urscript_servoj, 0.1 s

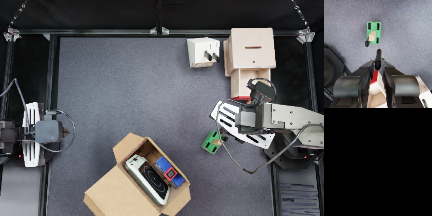R joints -7 -17 15 3 88 114, 25 -190 232, -6 1 -100, 52 85 -2, 10. L joints 1 -48 41 2 71 -4, 17 267 228, 4 -45 -89, 99 10 -1, 0. Camera -3 -1 857, 14 0 -99, 0 -100 0
servoj([-0.1268, -0.3007, 0.2665, 0.0498, 1.5444, 1.9922]) # right
rq_move(209) # right
servoj([0.0165, -0.8437, 0.7119, 0.0352, 1.2364, -0.0744]) # left
rq_move(255) # left

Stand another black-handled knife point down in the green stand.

servoj([-0.1272, -0.3014, 0.2949, 0.0645, 1.5005, 1.9981]) # right
rq_move(255) # right
